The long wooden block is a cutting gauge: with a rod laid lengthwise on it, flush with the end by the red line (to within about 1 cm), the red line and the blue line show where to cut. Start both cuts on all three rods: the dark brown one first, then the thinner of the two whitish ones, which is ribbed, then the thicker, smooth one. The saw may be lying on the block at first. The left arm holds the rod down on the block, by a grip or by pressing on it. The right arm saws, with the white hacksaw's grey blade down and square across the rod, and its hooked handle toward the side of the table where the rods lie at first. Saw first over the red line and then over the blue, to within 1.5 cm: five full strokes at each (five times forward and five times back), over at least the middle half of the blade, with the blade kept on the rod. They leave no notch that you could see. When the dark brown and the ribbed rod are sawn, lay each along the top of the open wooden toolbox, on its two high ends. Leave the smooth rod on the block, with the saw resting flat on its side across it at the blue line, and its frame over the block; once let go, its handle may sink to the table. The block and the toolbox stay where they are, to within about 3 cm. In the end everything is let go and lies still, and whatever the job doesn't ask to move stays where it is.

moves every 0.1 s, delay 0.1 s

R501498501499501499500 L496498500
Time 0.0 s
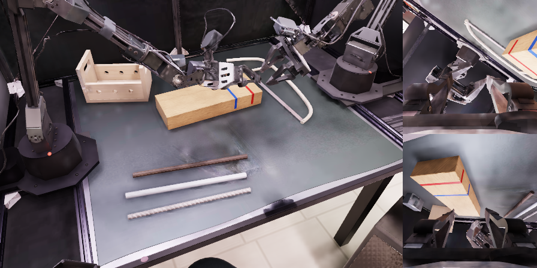C543 R544622433426567497515512402054 L536617423589530536453555569054

R502495503498503497500 L493497500500499500500
R504493508496508495500 L484491501499497501500
R505490512494514494500 L476484502498495500500
R508490517491520492491 L464478504494493500500
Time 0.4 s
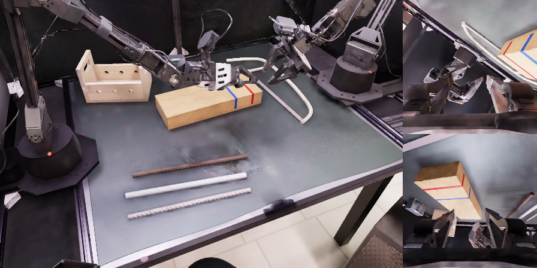C543 R546623435429571499510509401054 L533618423587532537451555568054

R511492521489524490491 L455477504489491501500
R515495526487529488490 L446474509481488501491
R517497529486533486494 L440475513474486501491
R518500531486534485493 L438477516468484501490
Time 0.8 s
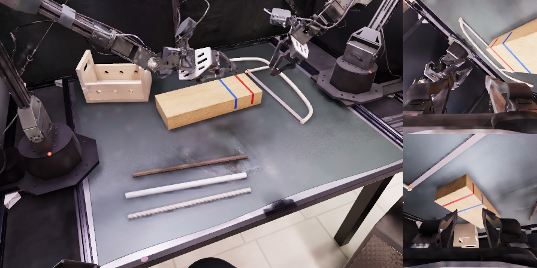C543 R551622443442581509480497402042 L517610424582540540443564552048

R519501531486535485495 L440480517466483501495
R520503532486535485494 L442484518465482502500
R521505532486535485500 L445485519466482503500
R522508534485535485500 L447484524467483502500
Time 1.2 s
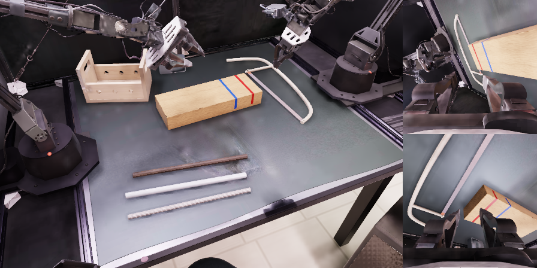C543 R560624456468594515436491423033 L493604430572560535435576502042

R522510535486534484500 L449482527468485501500
R524515537486532484500 L454483529474489499500
R525519538486531485500 L460485527479493497500
R523523535489523490500 L470488523487497496500
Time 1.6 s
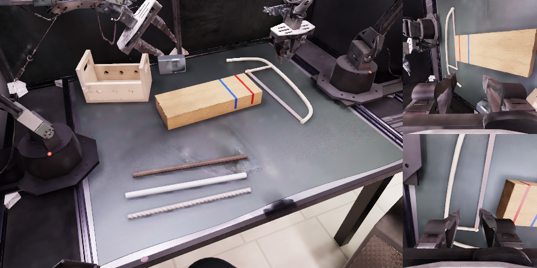C543 R568630470493599507410496457033 L475600439567571523437570468042

R521528531492515494500 L477491520491498496500
R515529521495507497500 L486493514496500496500
R510527514497503498500 L492494511498500496500
R506520506 L496495508
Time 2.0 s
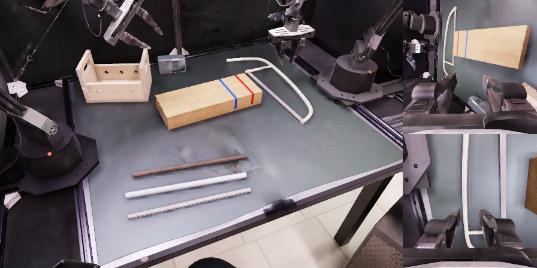C543 R573638478498600501405499469033 L468599443569570518439570462042

R504514503 L499495506
R503508501 L501495504
R502504501 L501496504
R502502500 L502496504
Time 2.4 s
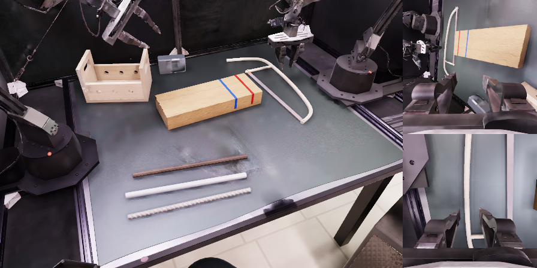C543 R574642480499600500405499469033 L468598444570569518441571461042

L501497503
R502501500 L500498502
hold
hold
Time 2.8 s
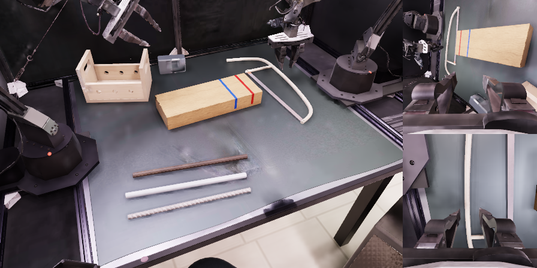C543 R574643480499600500405499469033 L468597445571569518441571462042

hold
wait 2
R500502500
R500503500
R500507500
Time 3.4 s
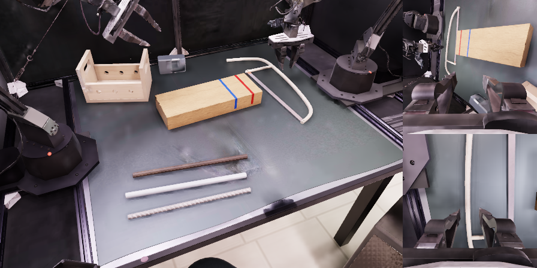C543 R574643480499600500405499469033 L468597445571568518441571462042

R500510500
R500514500
R500516500
R500516500
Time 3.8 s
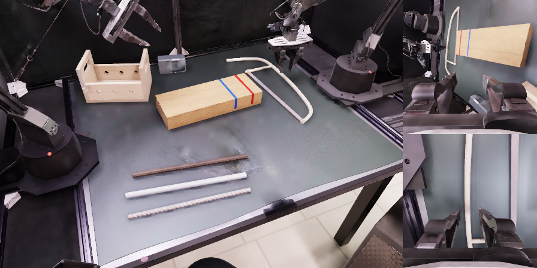C543 R574647480499600500405499469033 L468597445571568518441571462042

R500514501
R501511500
R500509500
R500506500
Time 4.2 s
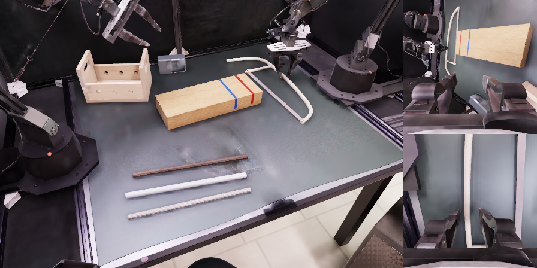C543 R574651480499600500405499469033 L468597445571568518441571462042

R500504500
R500502500
hold
hold
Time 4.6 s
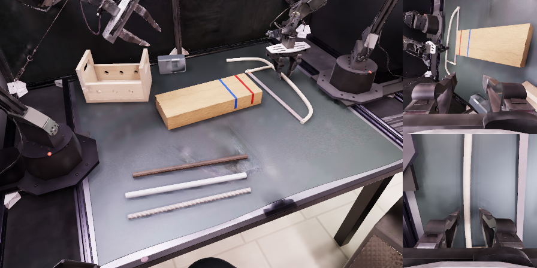C543 R574653480499600500405499469033 L468597445571568518441571462042

hold
R501501499500500500467
R500501500500500500467
R500500499500500500482
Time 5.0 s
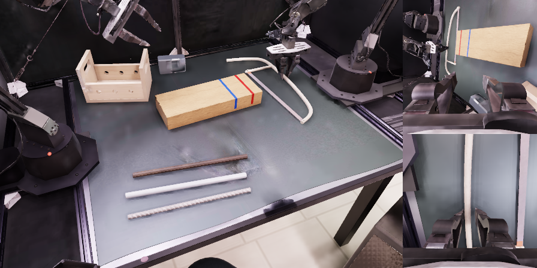C543 R574653480499600500405499469011 L468597445571568518441571462042

R499500500500500500489
R500500499500500500489
R499499500501500501489
hold
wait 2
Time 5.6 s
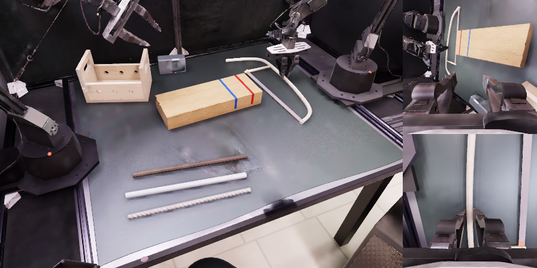C543 R574653480499600500405499469011 L468597445571568518441571462042

hold
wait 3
R499497500
R499494500
R499486499
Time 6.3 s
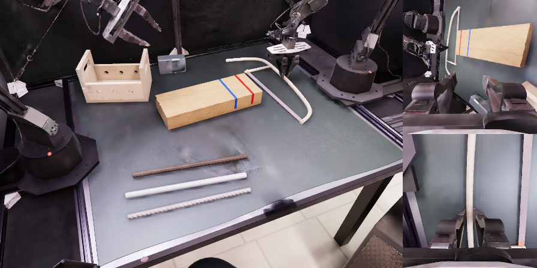C543 R574653480499600501405499469011 L468597445571568518441571462042

R496478500
R489469499
R483462498
R474456494499499502490
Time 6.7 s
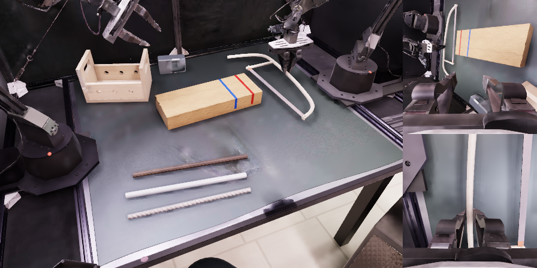C543 R575646479501600500405501470011 L468597445571568518441571462042

R467453491
R460456488499490502490
R454459485500482502490
R455468485500473502490
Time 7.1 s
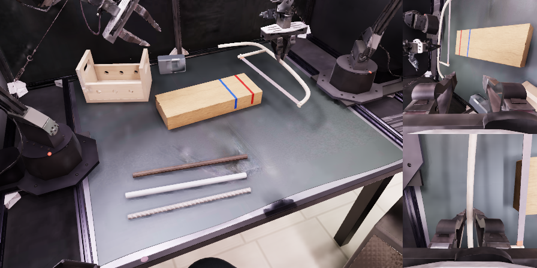C543 R565632475500600499407500463011 L468597445571568518441571462042

R458474485501468501490
R463479488502466501490
R467481489503466501490
R471484491504466500490
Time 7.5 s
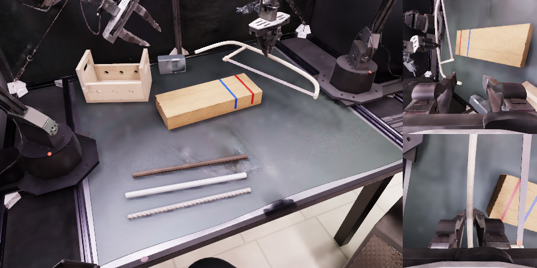C543 R552625470501600501428501430011 L468597445571568518441571462042

R473485492505466500490
R475486493506466499490
R476486492506466499490
R479486493508466500490
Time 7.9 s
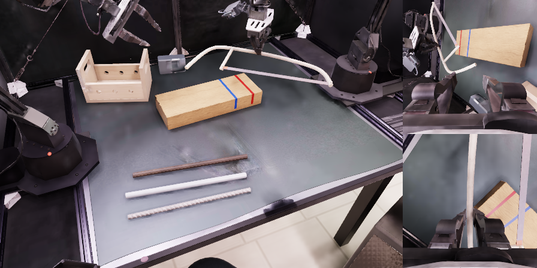C543 R545622468501600508464508407011 L468597445571568518441571462042

R480486493508466501490
R481486493509466502490
R483487493510467503490
R483487494510468506490
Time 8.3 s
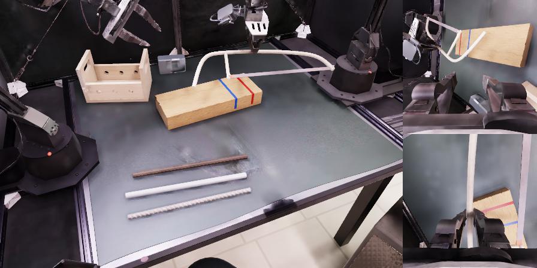C543 R540619465497598519506519402011 L468597445571568518441571462042

R483486493510467507490
R486485494510467509490
R488484495510467511490
R490485495509468513490
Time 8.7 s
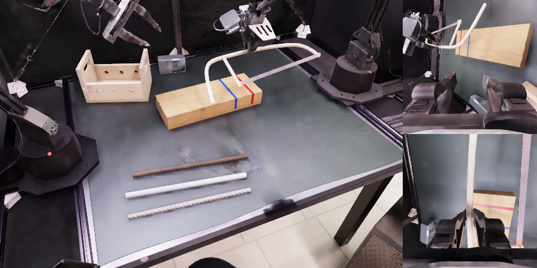C543 R535617463482595526543532416011 L468597445571568518441571462042

R490484494508468514490
R491485494508469516490 L503500501
R491485493508469517490 L506500503
R491485492507469519490 L515499506
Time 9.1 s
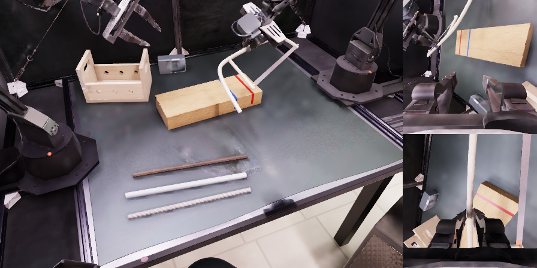C543 R532615460455586523568550446011 L468598445570569518441571461042

R491485492507470521490 L523496508
R492485493506472523490 L534496511
R493485493505473524490 L540496514
R494486494503475525490 L548496517
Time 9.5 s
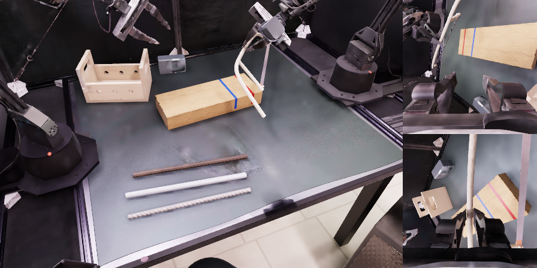C543 R531612457432573510569568474011 L476597449570569518442570460042

R495486493502476527490 L552496518
R496485491500478529490 L554498519
R497485490498480531490 L554500519
R498486489495482530490 L553503518
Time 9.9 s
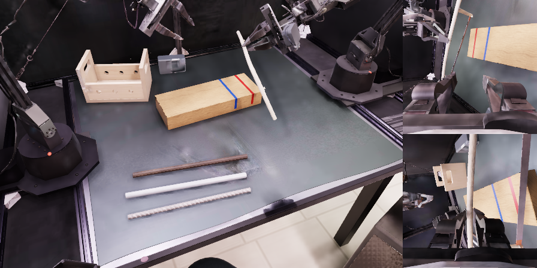C543 R531610454413548488549587495011 L493598456570569518441570459042

R499487490492484529490 L553504516
R500492490491487525490 L547507514
R500494491491489523490 L542508511
R500497493491492518490 L533507508
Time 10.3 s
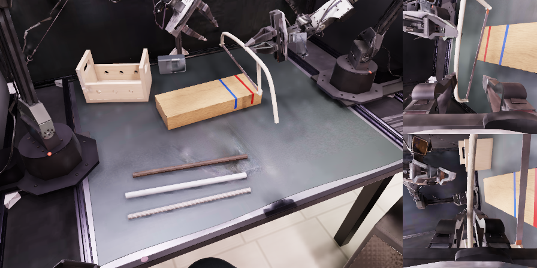C543 R532608450407518467520598496011 L509602463570569517441570459042

R501500496492494515490 L526505505
R500502500495497510490 L519501502
R499502503496500506490 L513499500
R498501504498501503490 L509495498
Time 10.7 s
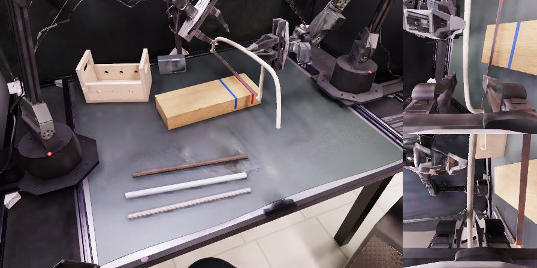C543 R533610447409502458506599491011 L517607466570569517441570459042

R498499505498502502490 L506492498
R498498505499502502490 L505491497
R498496505499502502490 L505491497
R498497505 L504491496
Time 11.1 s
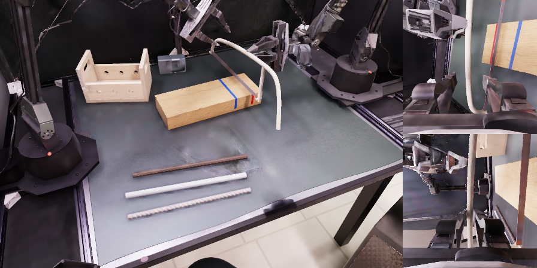C543 R533610447409500458505599490011 L518608466570569517441570460042

R498497505 L504491496
R498497504 L503491498
R499498503 L502492499
R499499502 L501493499
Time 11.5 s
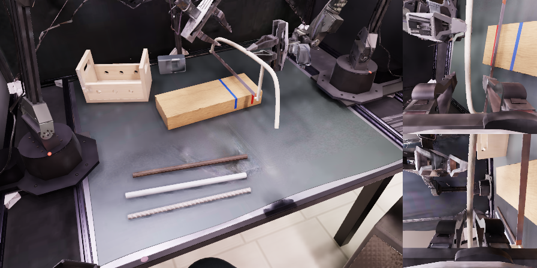C543 R532610447409499459504599490011 L519607465570569517441570460042

L500494499
L500496499
hold
hold
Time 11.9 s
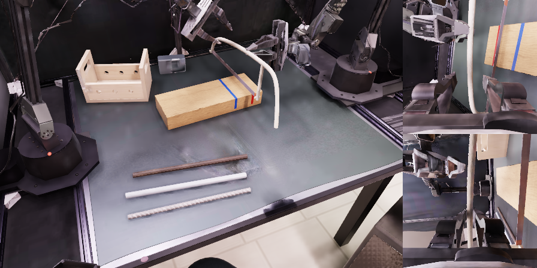C543 R532610448409499459504599489011 L519606465571568518441571461042

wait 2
L500502500
R500501500 L501503500
R500503500500500498490 L502506501
R501505500501500497490 L504510501
R501507499502500495490 L507515501
R501507499502500494490 L508521502
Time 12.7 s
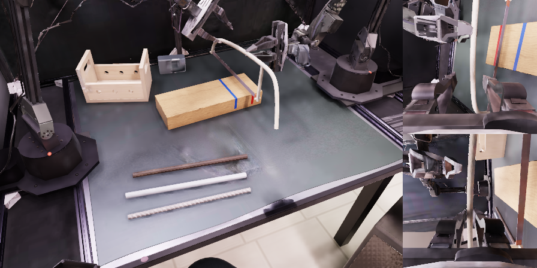C543 R532611448409501459506599490011 L519606466571568519442572461042

R502506499501500496490 L511525503
R502506498 L512528502
R502505497 L513525503
R503506497 L513523503
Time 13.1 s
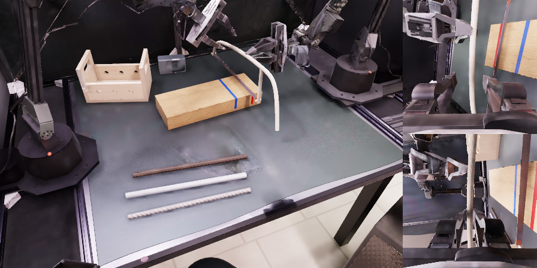C543 R532613448408505460509599492011 L523612466571568519442571461042

R503506496 L511520503
R503505496 L510518503
R503504496 L508516503
R503503496 L508514502
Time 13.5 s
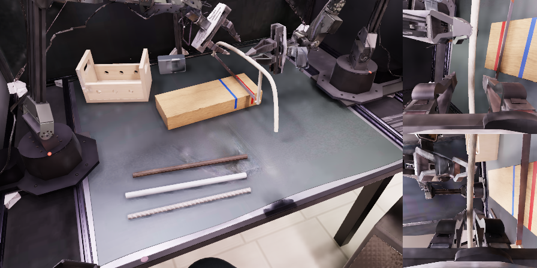C543 R532614448408505460509599492011 L527617468571568518442571461042

R503502496 L506511501
R503502496 L504510501
R503502496 L503508501
R502502497 L502508501
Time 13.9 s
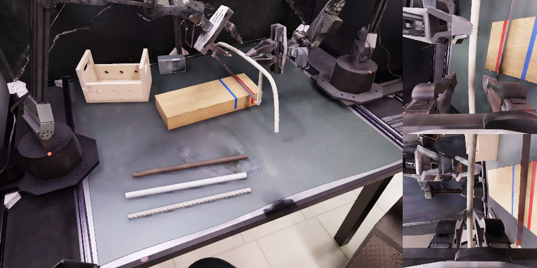C543 R533615448409506460510599492011 L528618468571568518442571461042

R501501498 L502507500
L501508500
L500505499500500501460
L500502500500500501460
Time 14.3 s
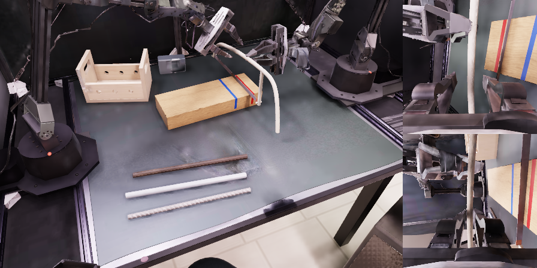C543 R533615448409506460510599492011 L528619468571568518441571461027

L500501499500500501473
L500501500500500500490
L500500500500500500489
L500500500500500500489
